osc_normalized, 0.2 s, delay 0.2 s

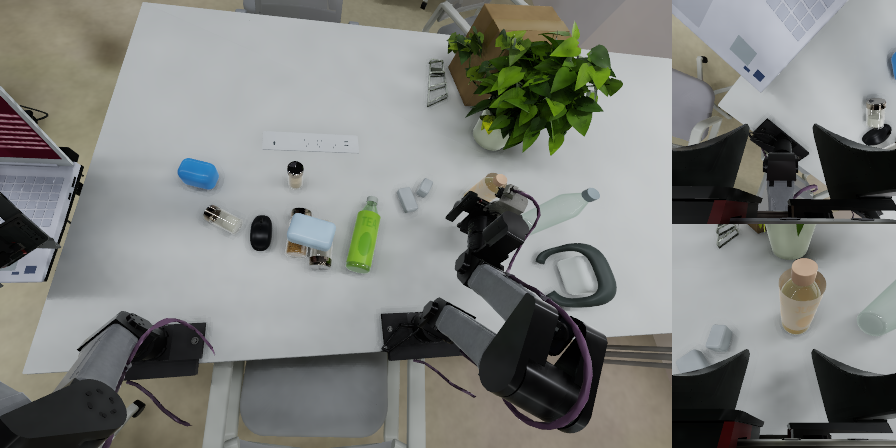R 288 -471 89, 84 -44 -31, -47 -88 -2, 86. L 135 441 213, 30 29 -91, 70 -71 1, 87. Camera 7 3 707, 36 -14 -92, -5 -99 14

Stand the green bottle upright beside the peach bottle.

[0.023, 0.189, 0.028, 0.098, 0.190, 0.015, -0.99, 0.000, 0.000, 0.000, 0.000, 0.000, 0.000, -1.00]
